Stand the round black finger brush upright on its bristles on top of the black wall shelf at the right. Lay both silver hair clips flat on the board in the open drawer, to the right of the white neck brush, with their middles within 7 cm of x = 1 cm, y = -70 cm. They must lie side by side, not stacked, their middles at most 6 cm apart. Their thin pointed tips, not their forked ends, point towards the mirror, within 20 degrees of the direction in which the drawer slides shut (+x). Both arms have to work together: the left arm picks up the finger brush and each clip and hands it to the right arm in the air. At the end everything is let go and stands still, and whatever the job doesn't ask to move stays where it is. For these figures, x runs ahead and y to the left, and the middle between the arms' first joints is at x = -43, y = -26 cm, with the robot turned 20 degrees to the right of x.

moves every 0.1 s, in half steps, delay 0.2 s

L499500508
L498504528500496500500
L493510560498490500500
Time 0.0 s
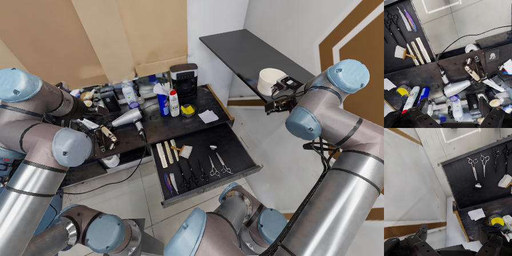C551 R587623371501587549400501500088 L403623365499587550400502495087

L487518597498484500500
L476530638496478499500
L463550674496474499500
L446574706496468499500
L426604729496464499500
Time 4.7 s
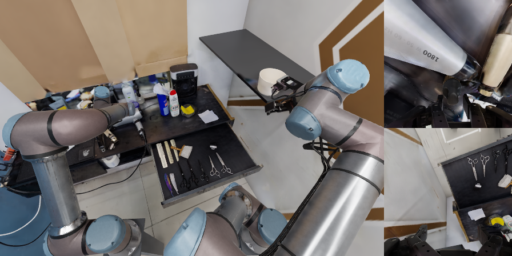C551 R587623371501587549400501500088 L347717447462591518456500410038

L502508498500500500462
L502506498
L502504498500500500477
L502504498500500500480
L502504498500500500480
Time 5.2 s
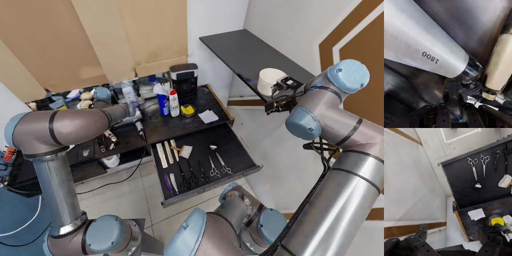C551 R587623371501587549400501500088 L347719447462591518456500410021

L502504498500500500480
L502504498
L504504499
L504504499
L504504499
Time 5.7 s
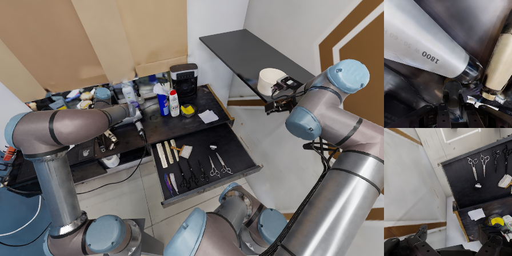C551 R587623371501587549400501500088 L347719447462591519456500410021

R470474483500500500476 L502460498
R438450466500500500476 L502416498
R409424449500500500476 L502374498
R390408438 L502336502
R403420444500500500490 L502356502
R422434455 L502382500
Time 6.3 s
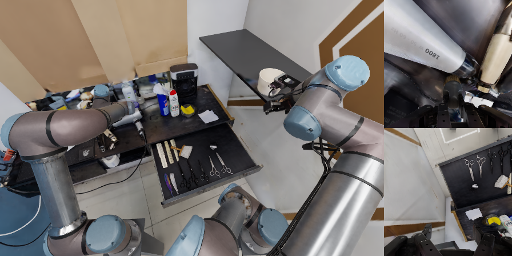C551 R581618368500587549400501500069 L347712447462591518456500410021

R448456470 L502418500
R467470481 L502446500
R481482489 L502466500
R489490492 L502478502
R495494495 L502486502
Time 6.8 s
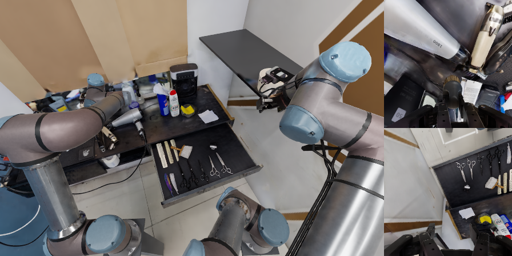C551 R570609362500587549400501499064 L347697447462591518456500410021

R496496497 L502488502
R498496498 L502492502
L500494500
hold
hold
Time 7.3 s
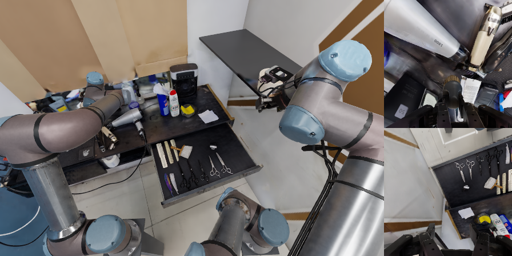C551 R569608362500587549400501500064 L347695447462591518456500410021

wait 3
L502502500
L508500501498504500490
L518496503494510499490
L531490507492520499490
L547482509488528498490
L561474514486536498490
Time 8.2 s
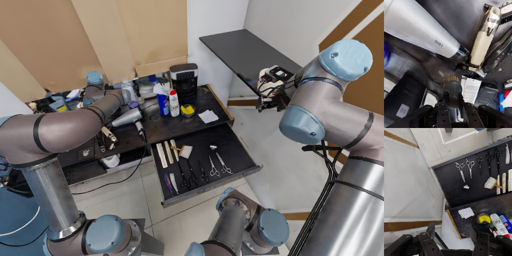C551 R569608362501587549400501500064 L348694447463591518455500411021

L577468514484544498490
L591462514482552497490
L603456512480560497490
L616450510479568495490
L626444508477574494490
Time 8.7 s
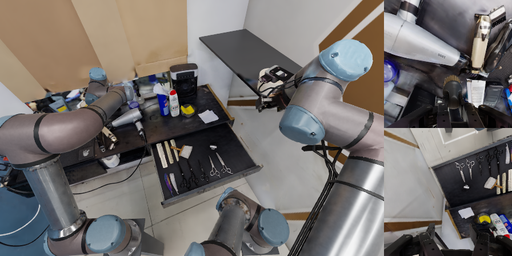C551 R569608362501587549400501500064 L357691449467593518438494421021

L637438503475582494490
L646432499475588494490
L653428492475592492490
L660422485475598492490
L667418478475602492490
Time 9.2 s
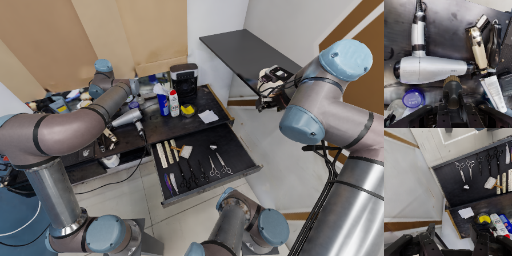C551 R569608362501587549400501500064 L376682450477596517413488452021

L671414468477606490490
L674410460477608490490
L676406451479612489490
L677402441480614487490
L677398430482616487490
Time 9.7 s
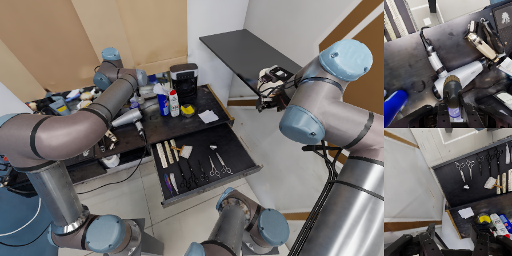C551 R569608362501587549400501500064 L401670446490599513401490505021

L674396422484616485490
L671394413484618483490
L665394404487618482490
L660392397489616480490
L653392390491614478490
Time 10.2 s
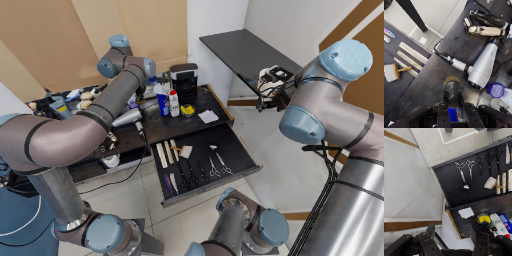C551 R569608362501587549400501500064 L427655436504600505421500561021

L645392385491612478490
L638392380494610477490
L629394376496608475490
L619396375496604475490
L609398375498602473490
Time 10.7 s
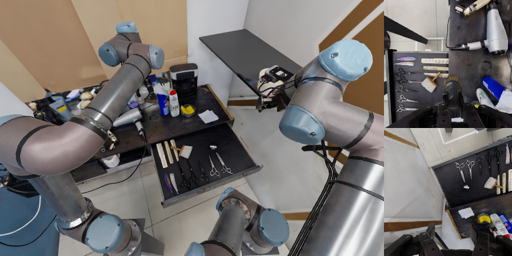C551 R569608362501587549400501500064 L450639420515599495470510595021

L600402376498596473490
L590406376498592473490
L582410379500586474490
L573416384500580474490
L564422391500574474490
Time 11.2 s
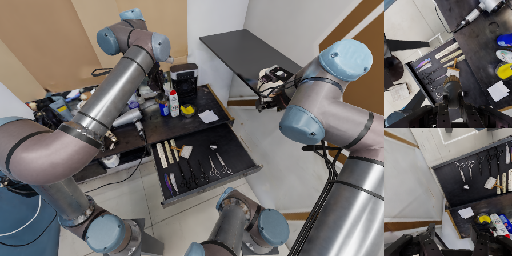C551 R569608362501587549400501500064 L466624402522596483523512597021

L556428399502568476490
L549434408501560478490
L541442417501554480490
L534448426501546482490
L526458437500538484490
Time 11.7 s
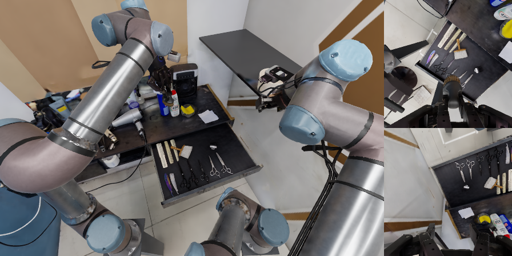C551 R569608362501587549400501500064 L476613386527593474558506581021

L520466450500530488490
L513476466501522492490
L510484477501514494490
L506490487501508496490
L503494492
